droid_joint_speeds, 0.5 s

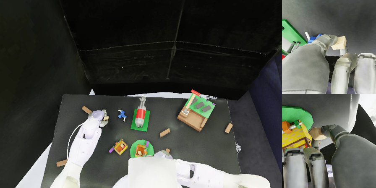R joints 52 -65 -4 129 -111 -4 -24, 255 -24 91, -12 49 -86, -95 -32 -5, 14, tips -36 -92 190, -36 -114 192, -18 -81 94, 4 -77 91, 19 -89 78. L joints 34 -36 56 79 -123 25 -18, 557 247 58, 13 -24 -96, 95 32 5, 15, tips -39 89 191, -39 113 191, -19 77 97, 5 76 97, 19 85 80. Camera 75 38 1285, 47 -2 -88, -2 -100 1

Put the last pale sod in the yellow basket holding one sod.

[0.02, 0.03, 0.36, 0.09, 0.23, 0.29, 0.00, 1.00, 0.000, 0.000, 0.000, 0.000, 0.000, 0.000, 0.000, 0.000, 0.000, 0.000, 0.000, 0.000, 0.000, 0.000, 0.000, 0.00, 0.00, 0.00, 0.00, 0.00, 0.00, 0.00, 1.00, 0.000, 0.000, 0.000, 0.000, 0.000, 0.000, 0.000, 0.000, 0.000, 0.000, 0.000, 0.000, 0.000, 0.000, 0.000]
